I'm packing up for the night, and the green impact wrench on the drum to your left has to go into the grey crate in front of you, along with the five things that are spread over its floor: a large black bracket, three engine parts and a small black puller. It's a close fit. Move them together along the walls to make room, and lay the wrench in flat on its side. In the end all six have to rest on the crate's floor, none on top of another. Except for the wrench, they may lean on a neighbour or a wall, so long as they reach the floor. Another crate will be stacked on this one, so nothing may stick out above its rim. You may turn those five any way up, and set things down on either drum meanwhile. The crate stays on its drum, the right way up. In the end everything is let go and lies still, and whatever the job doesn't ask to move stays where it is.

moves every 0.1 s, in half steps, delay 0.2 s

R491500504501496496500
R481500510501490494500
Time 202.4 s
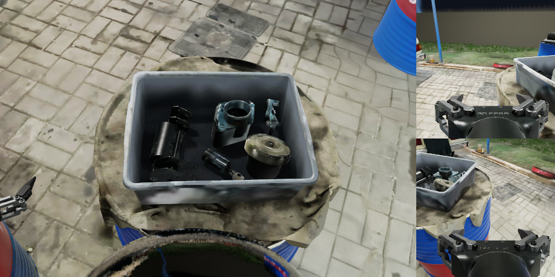C554 R617669332470557576593499537102e616636189 L414672355523527593597499477102e405676198

R454500520505478489500e528460519
R434502528506468481500e538452529
R411504537506458475500
R397500546509450471500
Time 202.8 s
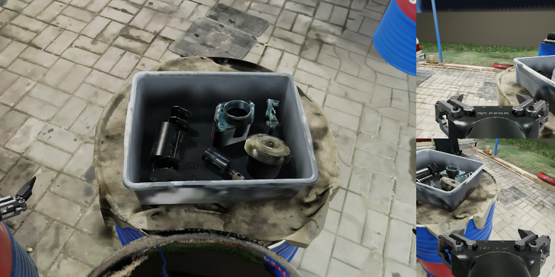C554 R611669335466557574588491547102e619633192 L414672355523527593597499477102e405676198

R388500548511446470495
R390500549511446470495
R388500548509446469495
R388500548510446467500
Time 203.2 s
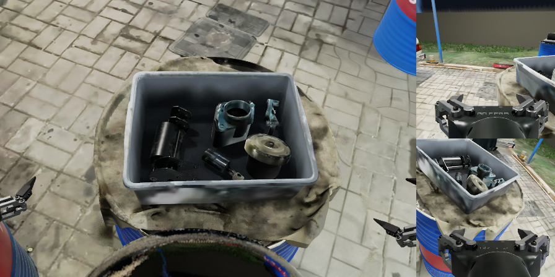C554 R591669344454561564562470572100e631627207 L414672355523527593597499477102e405676198

R388500548512446468500
R390500549511446470500
R392500549509446469500
R394498551511446470500
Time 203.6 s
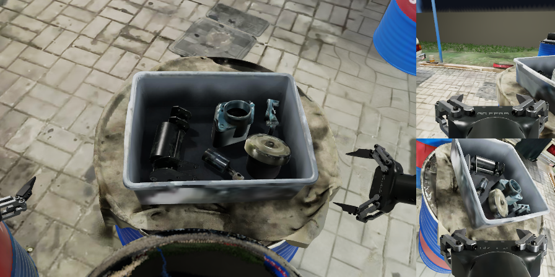C554 R569670354448569550522454586097e642623234 L414672355523527593597499477102e405676198

R393496553511446470494
R394498551512448468494
R393496553511448470494
R394496551511448470500
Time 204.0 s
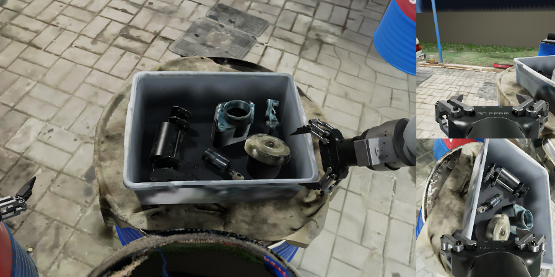C554 R547671364448578535476448582094e642617269 L414672355523527593597499477102e405676198

R397498556511448470500
R395500554512448468500
R397500556512450468500
R395498554509450469500
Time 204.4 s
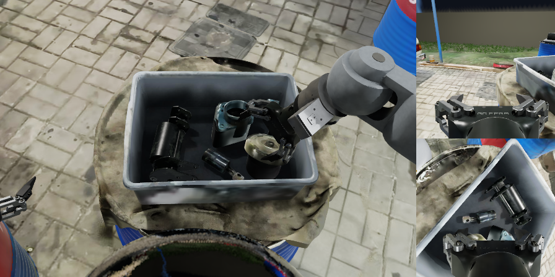C554 R526671374456587523436452560090e628610301 L414672355523527593597499477102e405676198

R399498555509450469495
R401498555511452470495
R419512547509464478500e380458557
R438524537506474483500e404468535
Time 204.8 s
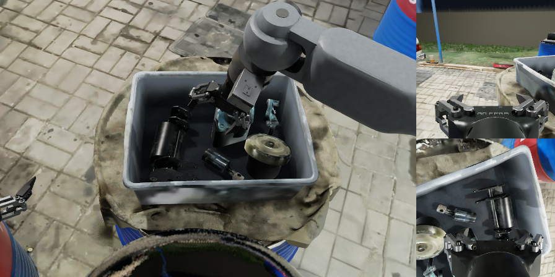C554 R505671384470594515409467527087e603602324 L414672355523527593597499477102e405676198

R474530525505488489500
R487526513
R499518504
R498508500
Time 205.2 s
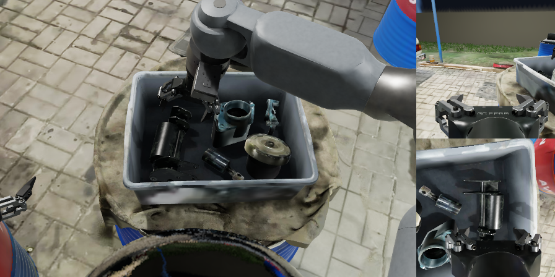C554 R494675390477596515404476510085e586597332 L414672355523527593597499477102e405676198

hold
hold
R496510499
R493520496
R482548490
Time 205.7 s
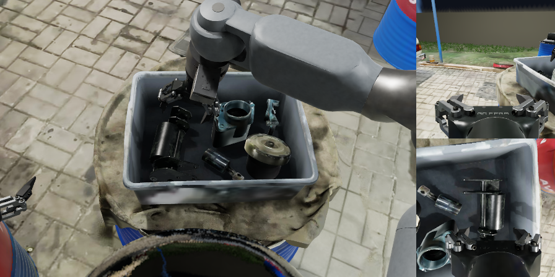C554 R494677391477596515404476510085e586599332 L414672355523527593597499477102e405676198

R473568485498498500500
R471588485
R471594493
R479582501
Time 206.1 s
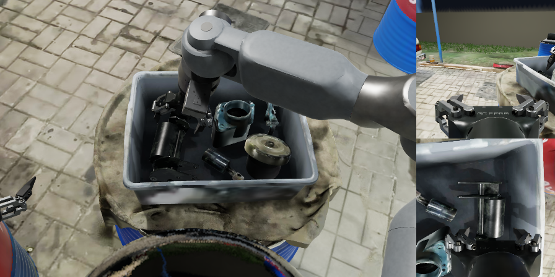C554 R489687390477596515404475510085e583603334 L414672355523527593597499477102e405676198

R487566505
R492542508
R495530503
R497512503500500500460
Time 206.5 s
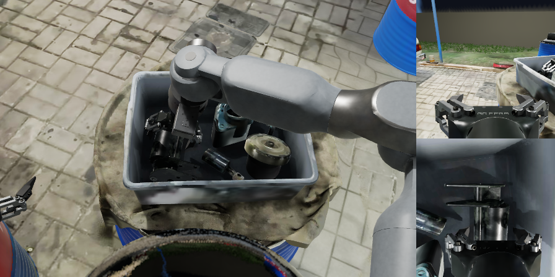C554 R485702390477596515403476510085e579610336 L414672355523527593597499477102e405676198

R500504502500500500460
R500500502500500500460
R502500500500500500460
R502500500500500500460
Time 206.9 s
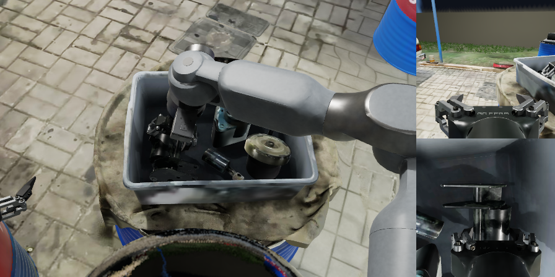C554 R485705390477596514403476510070e578611337 L414672355523527593597499477102e405676198

R502500500500500500460
R502490502
R502482502
R502476502
R497470505
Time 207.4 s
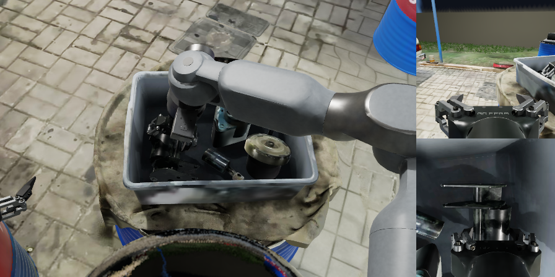C554 R485705389478597514403476510070e578611337 L414672355523527593597499477102e405676198

R494470507
R492472506
R495478505
R495482505
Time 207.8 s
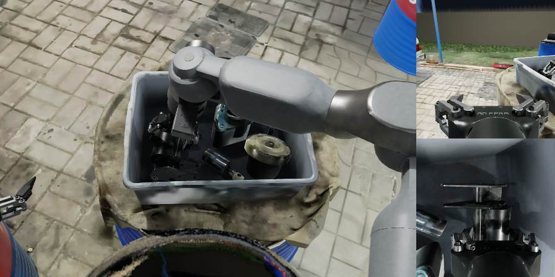C554 R486702389478597513403477510070e578610337 L414672355523527593597499477102e405676198

R495484505
R494486507
R494486507
R497488505
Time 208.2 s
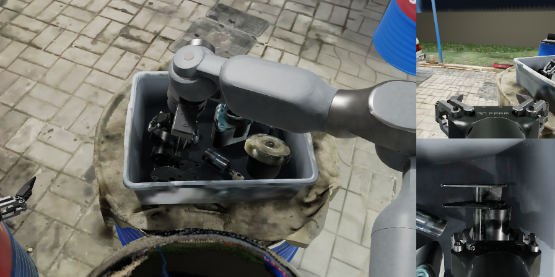C554 R485702389478597514403477510070e578609337 L414672355523527593597499477102e405676198

R497490505
R497490505
R497490505
R497490505
R497490505
R497494503
hold
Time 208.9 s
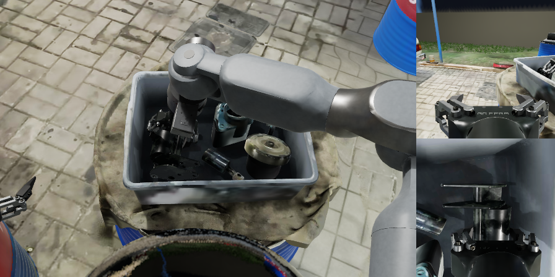C554 R485701390478596514403476510070e578609336 L414672355523527593597499477102e405676198

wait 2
R494498488500494500490
R489498475500488500490
R477502449500476502490
R466504433500466502490
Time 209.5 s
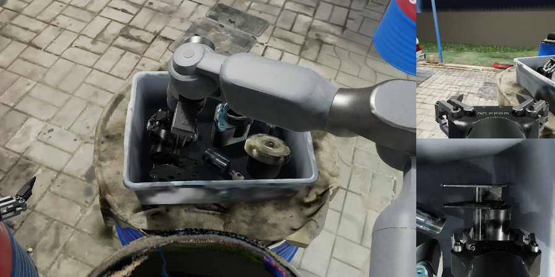C554 R484700388477596513403476506070e578609336 L414672355523527593597499477102e405676198

R477516449500478500490
R491526475500492500490
R502528490
R502526490
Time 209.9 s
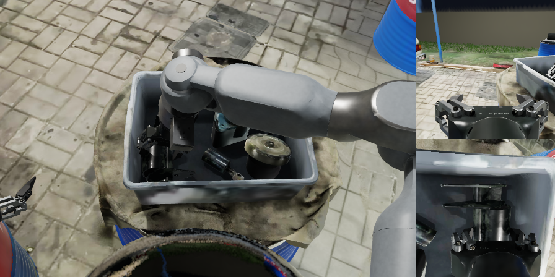C554 R480702379475596510403475492070e578609336 L414672355523527593597499477102e405676198

R499516494
R501508496
R501506496
R501506496
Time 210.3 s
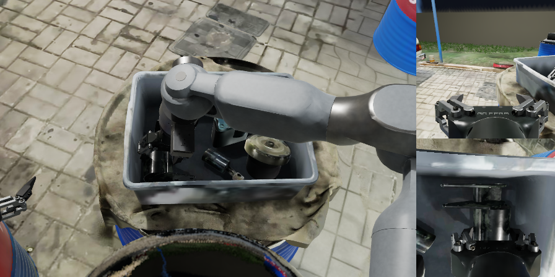C554 R480705379475596510403475491070e579611336 L414672355523527593597499477102e405676198

R501506496
R501506496
R501506496
R501506496
R501504496
R500504498
R500504498
R500504498
R500504498
R500504498
R500504498
R500504498
R500504498
R500504498500500500514
R500504498500500500509
R501504496500500500507
hold
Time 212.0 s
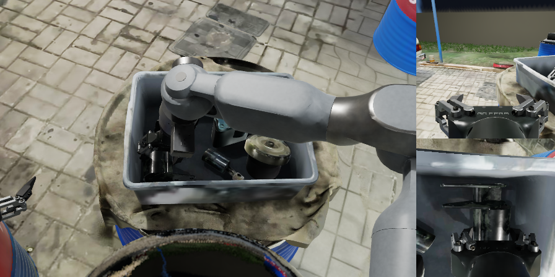C554 R480705378474596510404475491078e579611337 L414672355523527593597499477102e405676198

hold
R503498503
R506486501
R510474500
R517442496
